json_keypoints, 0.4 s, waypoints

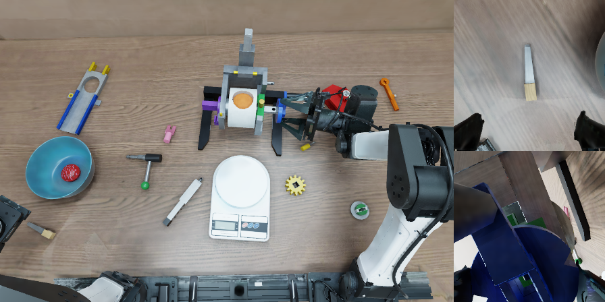R 422 -119 115, 33 94 -11, -39 4 -92, 62. L 146 505 133, 13 22 -97, 87 -50 0, 63. Camera 65 26 792, 35 0 -94, -3 -100 -1
{"right": {"points": [381.7, -231.1, 127.6, 437.9, -120.2, 152.5, 406.0, -117.3, 77.5]}, "left": {"points": [130.9, 478.3, 249.2, 182.3, 484.4, 133.3, 110.4, 525.6, 133.2]}}

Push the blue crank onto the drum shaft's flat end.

{"right": {"points": [382.7, -227.7, 126.5, 432.8, -116.9, 131.4, 415.9, -115.1, 94.3]}, "left": {"points": [130.8, 478.1, 249.2, 182.6, 484.2, 133.3, 110.0, 525.8, 133.2]}}
